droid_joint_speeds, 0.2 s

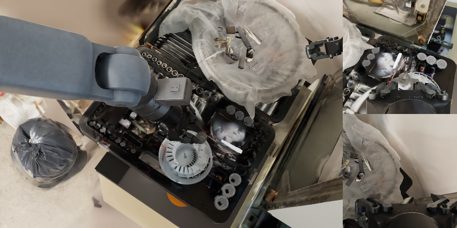R joints -102 -71 45 86 128 -28 3, 674 -265 231, 54 -8 -84, 43 -83 36, 103. L joints 140 52 -88 -106 -77 22 15, 421 -59 79, 8 -63 -77, -99 -13 1, 26. Camera 143 51 870, 36 -4 -93, 29 -95 15

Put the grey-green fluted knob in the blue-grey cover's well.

[0.00, 0.00, 0.00, 0.00, 0.00, 0.00, 0.00, 0.00, 0.01, -0.09, 0.06, -0.18, 0.05, -0.06, -0.09, 0.85]
